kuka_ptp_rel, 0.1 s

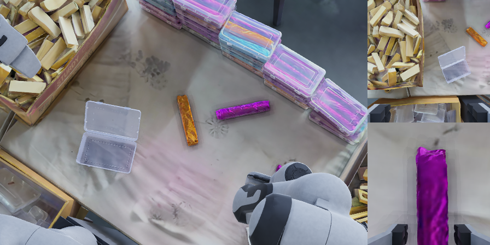R joints 9 50 -1 -130 -7 180 47, 458 -155 32, 0 -1 -100, 24 -97 1, 48. L joints 13 -25 30 -141 13 119 81, 299 530 482, 1 0 -100, -2 -100 0, 78. Camera 168 -11 1355, 23 15 -96, 54 -84 0

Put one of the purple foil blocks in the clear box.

R: PTP_REL {A1 0.03, A2 -0.05, A3 0.00, A4 -0.04, A5 0.00, A6 -0.02, A7 0.03}
R: GRIP(52.9)
